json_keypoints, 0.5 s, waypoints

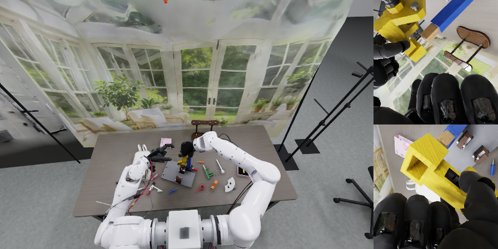R 447 -23 313, -1 -2 -100, -36 -93 3, 22, tips -16 -132 206, -5 -158 197, -10 -118 108, 4 -116 106, 15 -113 97. L 439 73 329, -20 -96 -19, 98 -18 -8, 73, tips -46 115 200, -27 198 196, -8 128 111, 4 125 96, 20 119 86. Camera -103 -8 1268, 65 -3 -76, -5 -100 -1
{"right": {"points": [448.8, -20.3, 432.9, 454.8, -3.5, 312.4, 439.4, -43.0, 313.6], "thumb": [-15.9, -132.5, 205.9], "index": [-4.8, -157.8, 197.1], "middle": [-9.7, -117.6, 108.0], "ring": [4.2, -115.5, 106.5], "little": [15.2, -112.7, 96.6]}, "left": {"points": [462.9, 188.6, 351.5, 484.8, 64.6, 325.1, 394.0, 81.7, 332.2], "thumb": [-46.4, 115.4, 199.9], "index": [-27.4, 197.6, 196.2], "middle": [-7.9, 128.4, 111.2], "ring": [4.3, 124.9, 96.3], "little": [20.3, 118.7, 86.2]}}

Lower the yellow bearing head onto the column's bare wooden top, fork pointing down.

{"right": {"points": [447.2, -20.7, 418.9, 449.0, -13.9, 298.7, 441.7, -32.5, 299.2], "thumb": [-16.1, -132.8, 205.8], "middle": [-9.7, -117.6, 108.1], "little": [15.1, -112.8, 96.4]}, "left": {"points": [463.0, 188.6, 351.9, 486.3, 64.4, 325.3, 392.9, 81.9, 332.5], "thumb": [-46.0, 115.7, 200.0], "index": [-27.0, 197.1, 196.2], "middle": [-8.0, 128.5, 111.1]}}
